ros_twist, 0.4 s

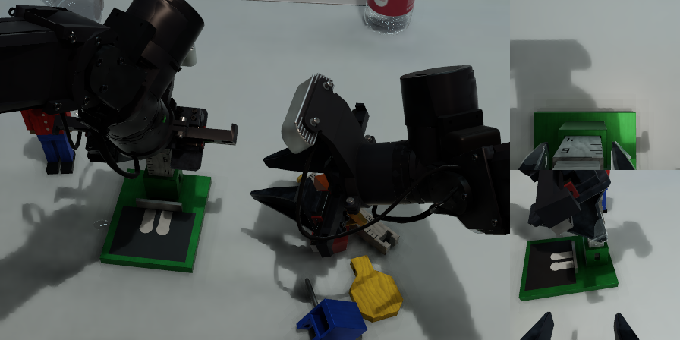R 402 -13 80, 21 89 -40, 97 -23 0, 40. L 437 105 72, 46 -3 -89, -5 -100 0, 39. Camera -31 -29 623, 63 5 -77, 7 -100 0

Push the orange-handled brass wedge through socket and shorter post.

right_twist: {linear: {x: 0.000, y: -0.012, z: 0.007}, angular: {x: -0.06, y: 0.07, z: -0.09}}
right_gripper: {position: 0.041}
left_twist: {linear: {x: -0.009, y: 0.001, z: 0.016}, angular: {x: 0.00, y: 0.01, z: 0.00}}
left_gripper: {position: 0.045}
